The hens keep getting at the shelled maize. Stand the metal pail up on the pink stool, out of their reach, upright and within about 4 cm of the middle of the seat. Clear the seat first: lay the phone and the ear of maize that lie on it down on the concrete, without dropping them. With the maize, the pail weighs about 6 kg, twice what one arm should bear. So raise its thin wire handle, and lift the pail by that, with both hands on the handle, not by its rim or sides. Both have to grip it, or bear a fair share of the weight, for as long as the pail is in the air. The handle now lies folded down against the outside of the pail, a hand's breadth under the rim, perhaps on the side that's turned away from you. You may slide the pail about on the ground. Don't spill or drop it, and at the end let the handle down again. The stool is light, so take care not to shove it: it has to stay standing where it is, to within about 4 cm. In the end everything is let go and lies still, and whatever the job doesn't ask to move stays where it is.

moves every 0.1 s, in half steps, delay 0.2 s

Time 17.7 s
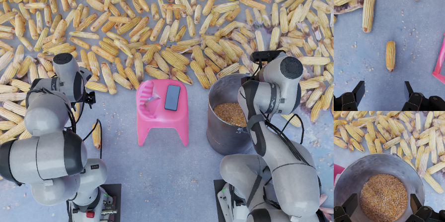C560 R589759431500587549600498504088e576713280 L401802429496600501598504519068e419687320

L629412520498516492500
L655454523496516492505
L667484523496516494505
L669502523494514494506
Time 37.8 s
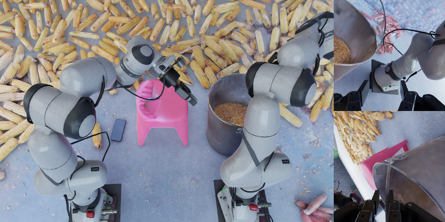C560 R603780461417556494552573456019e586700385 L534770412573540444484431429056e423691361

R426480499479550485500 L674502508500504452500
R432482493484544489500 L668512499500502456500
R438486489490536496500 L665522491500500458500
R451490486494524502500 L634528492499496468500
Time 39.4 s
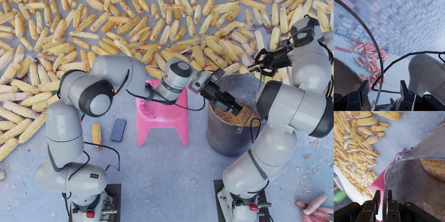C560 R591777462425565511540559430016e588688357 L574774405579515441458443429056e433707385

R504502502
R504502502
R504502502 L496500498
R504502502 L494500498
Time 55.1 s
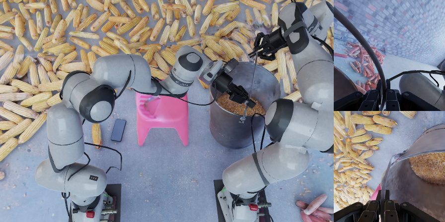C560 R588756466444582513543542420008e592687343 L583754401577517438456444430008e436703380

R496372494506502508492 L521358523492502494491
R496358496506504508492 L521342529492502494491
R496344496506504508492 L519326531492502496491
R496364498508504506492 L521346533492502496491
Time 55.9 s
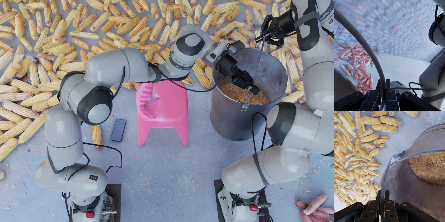C560 R589733465444581516539543418008e593687341 L581731401572518433451444433008e435701377

R494370506506504506492 L526344541490496494491
R494390510506502506492 L530364543490494494491
R487372515506504506492 L524344545490494492491
R485392519506502506492 L528364549490492492491
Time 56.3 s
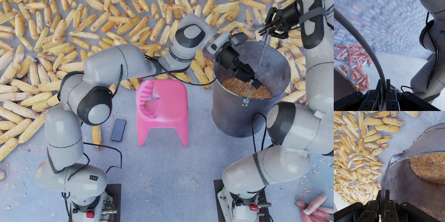C560 R590721464445581517537543418008e593687341 L579719400569519430449444434008e436701377

R483374523506504506492 L522344553488492491491
R485394525508502506492 L526366553488492491491
R473380529508504506492 L514350557488492491491
R463366530508506506492 L503336558486492489491
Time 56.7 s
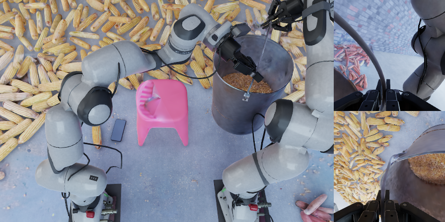C560 R590712464445582517536542417008e592687344 L578709400567521429448444435008e436701377

R467384531508504506492 L509356560486492489491
R450382534508504506492 L493350566486490489491
R434382535508506504492 L477350571486490489491
R442404533508504504492 L489372574484488489491
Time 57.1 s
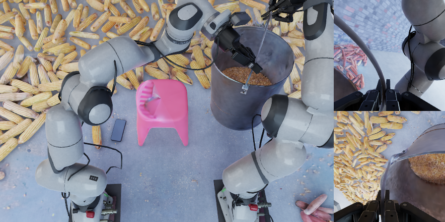C560 R587701464444581518535542416008e590687348 L573698401565521427446445436008e436702377

R428410535508504504492 L477378575484488489491
R418416534508504504492 L469384575484486489491
R414420534508502506492 L467388575484486489491
R404424536510502506492 L457392574484482489491
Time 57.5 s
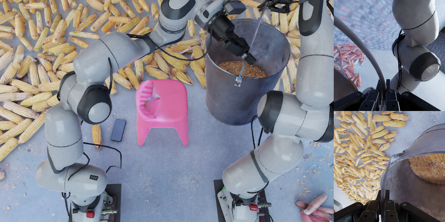C560 R581693466445582519533542416008e588687351 L566691403563522425445445438008e434702378

R394426533510502506492 L449394572484480489491
R386428533510502508492 L443396568483478487491
R411438530510502508492 L469402563483478487491
R409442532508502508492e481502525 L467408559483476487491
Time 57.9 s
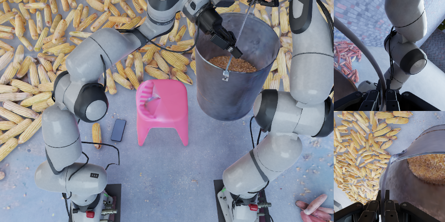C560 R569689469446582519534542416007e586687353 L552687407560523423443445439008e430700378

R382432541511502513493e477504527 L460410552483478485491
R375414555519506515493e477502527 L479396557483476481491
R377394569527508517492e477502525 L501374564479472477491e488496495
R364368590535512524492e475504533 L507350566479468471491
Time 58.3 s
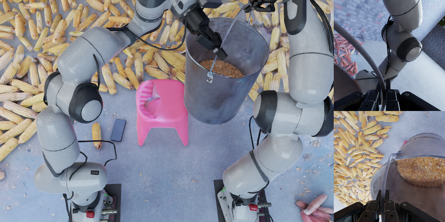C560 R570696463450586509538531413007e586687353 L544692407556527422445443440009e427698376

R363354608541514526492e472504535 L523330573477464469491e494500502
R357352618545514528493e472504537 L520328585477462469491
R401384602537514520492 L536332596475458469491
R458418590527516515491e486504537 L545332608473454471491e501512520
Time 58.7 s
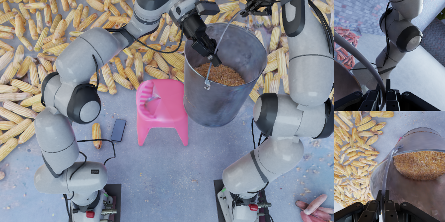C560 R563693460448585508539532414008e585687351 L540696403551530419442443442009e425697374

R472424589525518515491 L545334616471454471491e503518528
R470420599527520519491e488506540 L552332626469450473491e504522534
R459420610527520521492e486506545 L554332635467448473491
R449420618529520525492e484506549 L560342635471450473491e510528544
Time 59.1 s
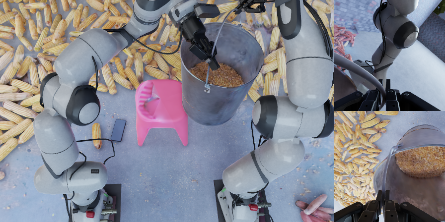C560 R560691458451587508542532415008e585686350 L538695401549531418439444443008e425696373

R442422628529518527492 L560344641473450473491
R444426640529520527492e479506561 L565344651477448471492e516536555
R500500500500500500492 L500500500500500500491
R500500500 L500500500500500500491
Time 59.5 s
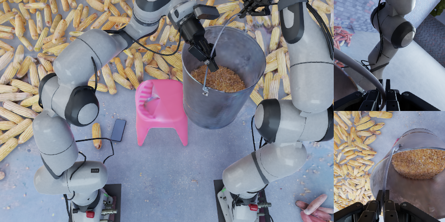C560 R563690451454589506545529415007e586686346 L537695397546529416438443446008e425696372

R504502502 L510502496
R503502524502500506493 L515498513
R510504534504502506493 L517498521500494498492
R520506537504502506493 L517498527500494496492
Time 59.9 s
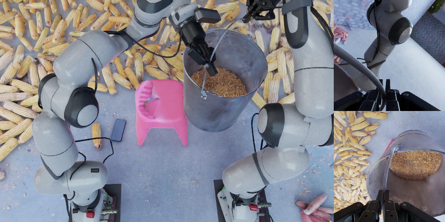C560 R565690446456590504546526415007e587686344 L536696394543530415437442448008e425695371

R528506539504502506493 L519496529500494496492
R534506540506502506493 L519494529500494496492
R540506542506502504493 L521494531500494496492
R534506544508502504493 L520494535500494496491
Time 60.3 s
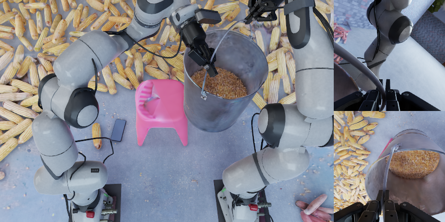C560 R566690445456590502546525415007e588686344 L536696393543530415437442448008e425695370

R530504545510502502493 L520492537498494496491
R524502547510502502493 L520492539498494496491
R522502547510504502493 L522492541498494496491
R532504545510504502493 L522492543498492496491
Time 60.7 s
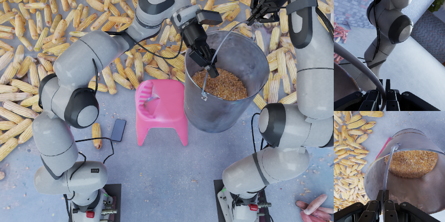C560 R568691443455589501546524415007e588686343 L537696393543530415437442448008e425695370

R530508545508502502493 L522490543498492496491
R526512545508502502493 L522488543498492496491
R522516543506500502493 L522484543498492496491
R518520543 L522482541498492494491
R516524541504500502493 L520480541498492494491
R514528541502498502493 L520476541498492494491
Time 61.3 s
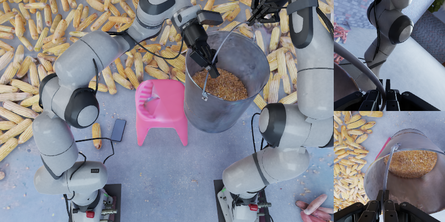C560 R568691443455589501546524415007e588686343 L538697393543530415437442448008e425695371

R514528541 L520476541498492494491
R514528541 L520476541498492494491
R514528541 L520476541498492494491
R514528541 L520476541498492494491
R512526541 L518476541498494494491
R510524538 L516476541498494494491
R508524538 L514476541498494494491
R508524538 L514476541498494494491
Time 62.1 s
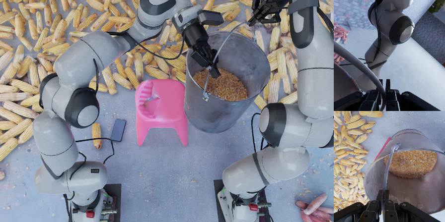C560 R569691444455589501546524414007e588686343 L539697393543530415438442448008e425695371

R508524538 L514476541500494494491
R508524538 L514476541500494494491
R508524538 L514476541500494494491
R508524538 L514476541500494494491
R504530538500498500493 L514474539498494494491
R502538538498496500493 L514472539498494494491
R498548536496496500493 L514470537498494494491
R494556536492494500493 L514466535498494494491
R493564534490492498493 L514464535498494492491
R491570534488492497493 L515462533498496492491
R487574533488492497493 L513462533498496492491
R485576531488492497493 L513462531498496492491
R481582531488492497514 L513462531498496492491
R477590533488492497509 L513462531498496492491
R473596533488492497509 L513462531498496492491
R473596531490492498500 L513460529498496492491
R471590531492492498500 L511456525498498492491
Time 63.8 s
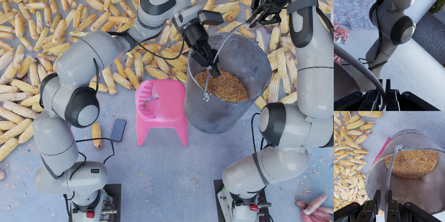C560 R569694444455589499546523414015e588686343 L539698394544530415438441447009e425696371

R473586529492492498500 L509454520500498492491
R477582527492492498500 L509454518500498492491
R479580527492494498500 L509454518500498492491
R481578527492494498484 L509452518498498492491
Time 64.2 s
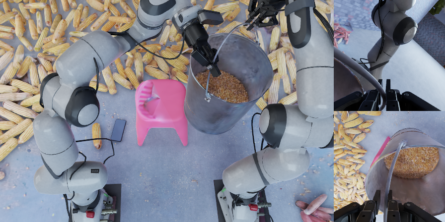C560 R568696445455589499547522414016e588686343 L539698395545529415439441447009e425696372

R481576527492494498484 L509452516498500492491
R481574529492494498486 L507452516498500492491
R481574529492494496492 L507452514498500492491
R483566531494494496492 L507454516498500492491
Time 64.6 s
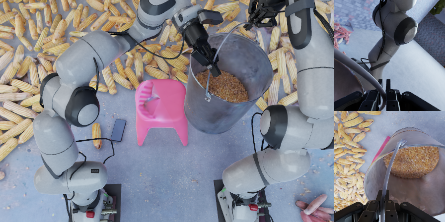C560 R568696444454589499547523414008e589686342 L539698395545530416439441447009e425696372

R487558531496496498492 L507456516498500492491
R491548534500498498492 L509458518500500492491
R493538534502498498492 L509462520500500492491
R496532536504500498492 L509464520500498492491
R498524536506500498492 L509466522500498494491
R498526536506500498492 L507466522500498494491
R498526536 L507466522498498494491
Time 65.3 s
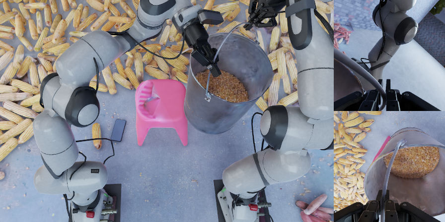C560 R568696444454589499546523415008e589686341 L539698395545530416439441447009e425696372

R500528536 L507468522498498494491
R500528536 L507468522498498494491
R500528536 L507468524498498494491
R500528536 L507468524498498494491
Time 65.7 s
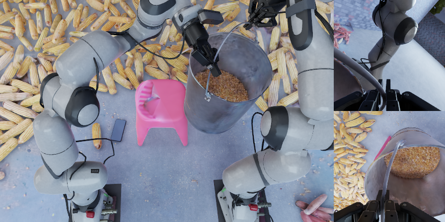C560 R567696444454589500546524415007e589686341 L539698395545530416439442447009e425696372

R500528536 L507468524498498494491
R500528536 L507468524498498494491
R500528536 L507468524498498494491
R500528536 L507468524498498494491
R498526536504500500492 L511468527500496496491
R495522534506500502492 L514466535500496498491
R491516532508498506492 L520466543502492504491
R485510531510498510492 L526464553502490508491
R479504529511496517492 L531462563502488510491
R475500527511496519492 L535462570502486508491
R475502525509496516492 L537464572498486504491
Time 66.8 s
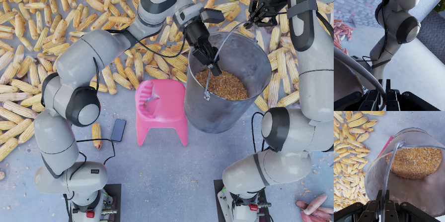C560 R568695445452588502546527415007e589686340 L540697396544534417442440445009e426697373

R473500521507494516492 L541466576498484502491
R471496519507494518492 L545466580498482502491
R469492517507494518492 L549466580498482502491
R467488515507492518492 L551466580498480500491
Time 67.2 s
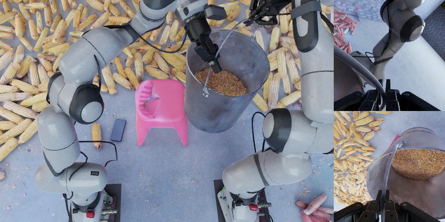C560 R568694448448585506544533417007e590687339 L540696398542540418448437443008e429699377

R465484514507492518492 L553468578498478498491
R465486512505492516492 L551468574498478494491
R463486512505492514492 L549470570496478492491
R463486512503492514492 L547470568496478490491
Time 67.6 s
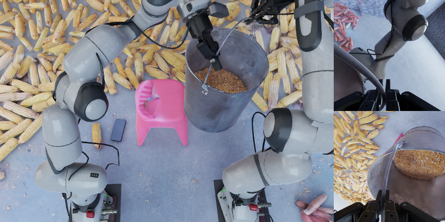C560 R568694449445583507543536417007e590687339 L540696399540543419451435442008e432702380

R465486512503492512492 L545470566496478490491
R465486512503494512493 L545470564496478490491
R465486514503494512493 L545470564496478490491
R467486515503494512493 L545470562496478490491
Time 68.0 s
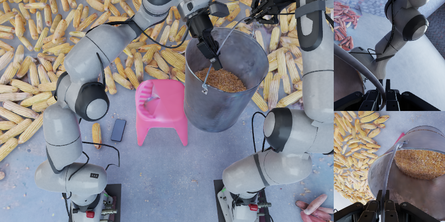C560 R568694449444582508543537418007e591687339 L541696399539543419451435442008e432703380

R467486517503494512492 L543470560496478490491
R467486517504494510492 L543470560496478490491
R467486515504494510493 L543470560496480490491e521528529
R467486515504494510492 L543470560496480490491e521528529
R467486515504494510492 L541470560496480490491
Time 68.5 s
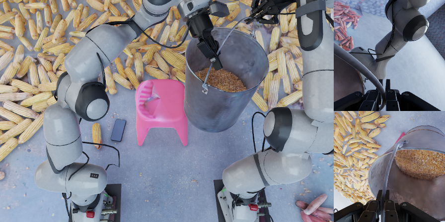C560 R568694449444582508543537418007e591687340 L541696400540543419452435442008e433703381

R464484510504494510492 L540472556499480488491
R462482508504494510492 L536472554501480488491
R460480506504492510492 L536472552501480488491e513518519
R460480506502492510492 L536472552501480488491e513518519
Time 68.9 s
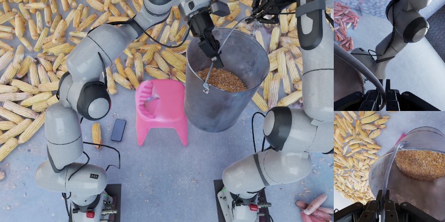C560 R569695451444582508543537418007e591687340 L542695401540542419452434442008e433704381

R461480512504494510492 L528474543500482490491
R461478518506496510492 L522474535500484490491
R463476524508498508492 L515476529498486492491
R465474530510500508492 L509478520498488492491
R465474530510500508492 L509478520498488492491
R465476528508500508492 L509478518498488494491
R467476527508500508492 L511480519498488494491
R469476527508500508492 L511480517498488494491
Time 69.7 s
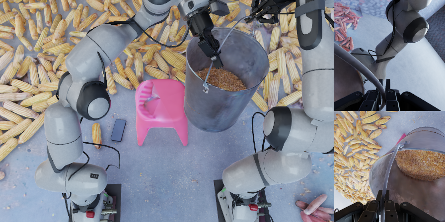C560 R569695451444582509543538418008e590687340 L541695401540542419452434442008e433704381

R469476527508500508492 L511480517498488494491
R469476527508500508492 L511480517498488494491
R471478523506500508492 L513480515498490494491
R475480517506500506492 L514482511500492494491
R480482509504498504492 L514484507500494494491
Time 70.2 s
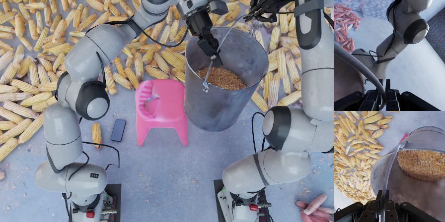C560 R567694453443581510542540418008e590687340 L541695402542542420454434441008e432703381

R484482503 L512484505500496494491
R486484501 L512486503500498494491
R486484499 L512486503498498494491
R488484499 L512486503498498494491
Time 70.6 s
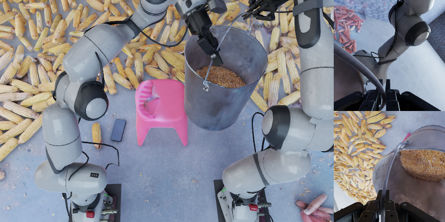C560 R566693454442581511541541419008e590687341 L541694403544542421455434440008e431702380

R488484499 L510486502498498494491
R488484499 L510486502500498494491
R488484499 L510486502
R488480499502498504492 L508482500500500494491
R490476500504500504492 L508480498500500494491
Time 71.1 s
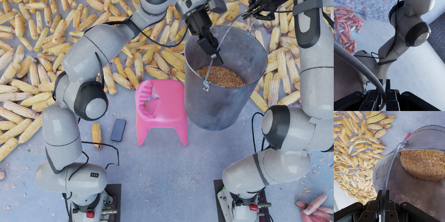C560 R566693455442581511541541419008e590687341 L542694403544542421455434440008e431702380

R492470500506500504492 L506476496500500494491
R492466502508500506492 L504472494
R492460500508500506492 L504470494
R492458500508502506492 L504468492502500496491
R494452500508502506492 L504462492
R494446500510502506492 L504456490502500498491
R494440500510502508492 L504450490504500498491
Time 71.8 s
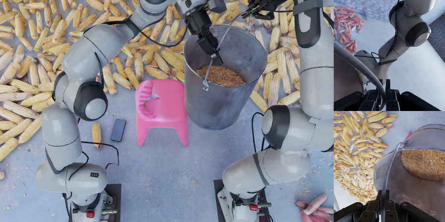C560 R565693455441580512541542419008e590687341 L541694403545542421455434440008e431702380

R494434498510502508492 L504444492
R490430500510502508492 L500440492504500500491
R484430499510502508492 L496438494
R472436501508504508492 L480444497502502500491
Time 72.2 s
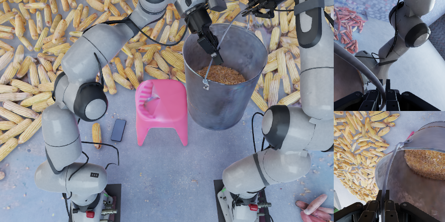C560 R565689455440579514540545420008e590687341 L541692403545544422456435438008e431702379

R458442500506504506492 L466450500
R440450503504504506492 L448458508
R426456509506504506492 L433464513500502500491
R411458512506504506492 L417466514
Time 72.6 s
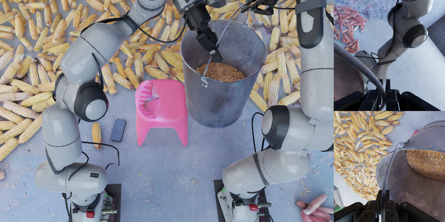C560 R562686455439578515540547421008e589686341 L539689402545545423457435437008e431702379

R401460514506504506492 L407472514
R426464507504502508492 L434476505
R426468505504502508492 L432480503
R424470507504502508492 L428484501
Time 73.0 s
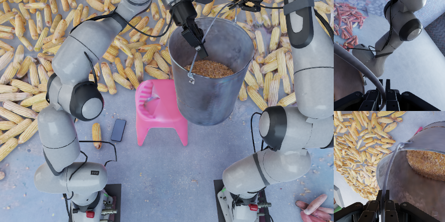C560 R551684457439578516540547421008e588686342 L527687405544546423457435437008e427700378

R434468507506504508492 L436484501
R426466509506504508492 L426484503498502496491
R421466511506506508492 L420484502
R432464509506506508492 L428484499496502496491
